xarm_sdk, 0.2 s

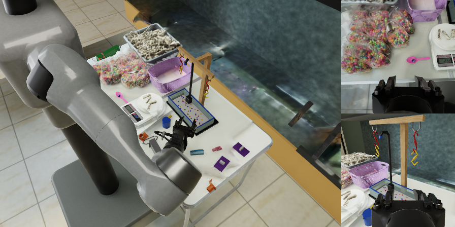R 421 -198 209, 73 59 -34, 63 -78 -1, 49. L 182 351 197, 39 -3 -92, 1 -100 4, 49. Camera -15 -706 1059, 35 53 -77, 83 -55 0
right.set_servo_cartesian([421.1, -198.1, 209.0, -178.9, -70.4, 37.7])
right.set_gripper_position(470)
left.set_servo_cartesian([181.6, 350.9, 197.3, 177.6, -22.8, 1.2])
left.set_gripper_position(462)

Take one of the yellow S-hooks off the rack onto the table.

right.set_servo_cartesian([465.7, -210.0, 220.7, -184.2, -68.2, 55.0])
right.set_gripper_position(172)
left.set_servo_cartesian([218.0, 314.4, 205.6, 172.9, -27.0, 4.2])
left.set_gripper_position(168)
